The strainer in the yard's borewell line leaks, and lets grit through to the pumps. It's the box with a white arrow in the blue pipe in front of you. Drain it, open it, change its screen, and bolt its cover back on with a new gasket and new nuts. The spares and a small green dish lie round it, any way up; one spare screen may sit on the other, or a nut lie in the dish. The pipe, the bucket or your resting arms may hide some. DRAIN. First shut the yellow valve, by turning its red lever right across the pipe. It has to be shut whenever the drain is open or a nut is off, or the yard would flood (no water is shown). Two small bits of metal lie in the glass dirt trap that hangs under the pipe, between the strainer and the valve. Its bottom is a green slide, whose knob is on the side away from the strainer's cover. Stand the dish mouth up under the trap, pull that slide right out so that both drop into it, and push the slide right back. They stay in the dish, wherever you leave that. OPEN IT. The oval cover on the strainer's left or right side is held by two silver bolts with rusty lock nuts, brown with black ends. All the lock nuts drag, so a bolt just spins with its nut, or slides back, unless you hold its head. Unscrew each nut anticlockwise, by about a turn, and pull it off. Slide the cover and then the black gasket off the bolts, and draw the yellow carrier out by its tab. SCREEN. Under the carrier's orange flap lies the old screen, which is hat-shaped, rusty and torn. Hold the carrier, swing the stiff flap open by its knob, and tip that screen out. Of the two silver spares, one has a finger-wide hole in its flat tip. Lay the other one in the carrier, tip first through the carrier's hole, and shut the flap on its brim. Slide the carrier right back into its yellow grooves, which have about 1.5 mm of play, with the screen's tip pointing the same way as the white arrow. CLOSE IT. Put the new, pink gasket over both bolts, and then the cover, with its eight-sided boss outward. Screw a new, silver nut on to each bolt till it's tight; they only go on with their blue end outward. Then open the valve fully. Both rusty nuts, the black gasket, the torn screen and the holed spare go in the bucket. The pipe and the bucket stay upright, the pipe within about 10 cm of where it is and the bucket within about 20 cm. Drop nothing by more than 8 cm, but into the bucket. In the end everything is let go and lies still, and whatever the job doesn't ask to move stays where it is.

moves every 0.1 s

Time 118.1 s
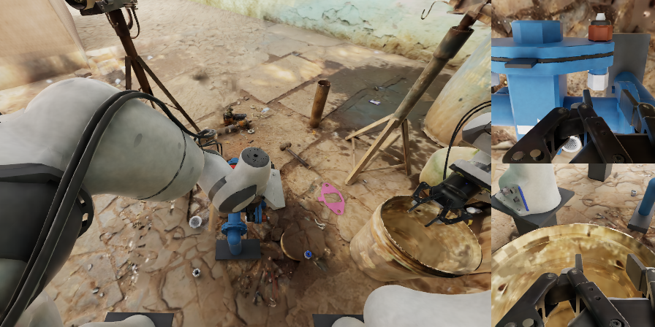C550 R634641311425550457450501587050e617539274 L503672331496600506503506400036e448527266

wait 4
R494496514496501499500
R488491527492501498500
R483488539489500498500
R486491534491499498500
R486492536490499498500
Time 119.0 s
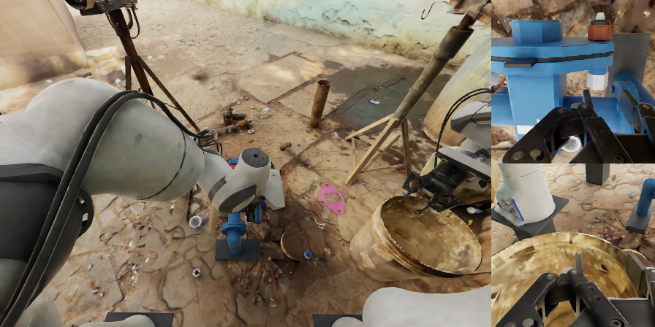C550 R629638320426548452451510586050e616542279 L503673331496600506503506400036e448527266

R487491537488500498500
R486489541487500498500
R490492534490500498500
R489492536490500498500
R488491538489501498500
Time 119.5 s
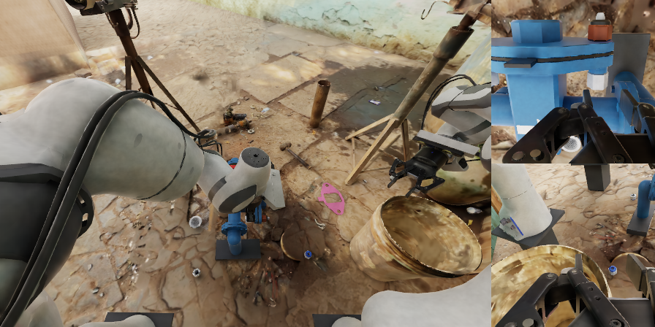C550 R623634332428543445451524584050e615549287 L503673331496600506503506400036e448527266

R486489542487501498500
R489492535490501498500
R486494536489501498500
R483494537487502498500
R479493540485503497500
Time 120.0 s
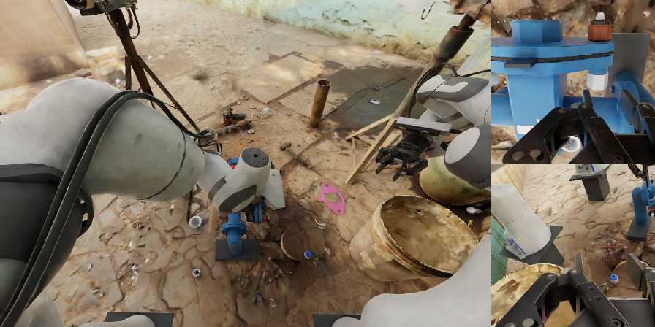C550 R616629344429536440453539579050e615560295 L503673331496600506503506400036e448527266

R485497532488502498500
R481499531487503498500
R477500530485504497500
R476499530485505497500
R470502528484506496500
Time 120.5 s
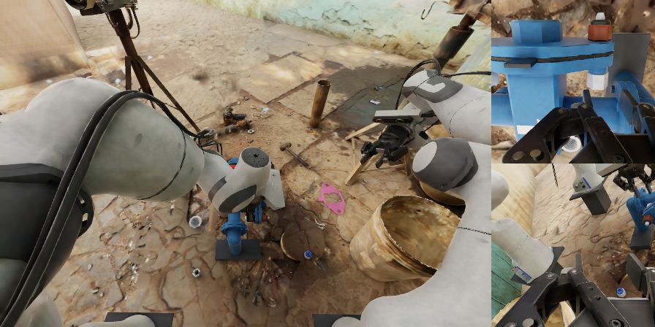C550 R607627354427528437457554573050e614573302 L503673331496600506503506400036e448527266

R466504526483507496500
R470504520485507496500
R466504516484508496500
R463505512483509496500
R466504510485509496500
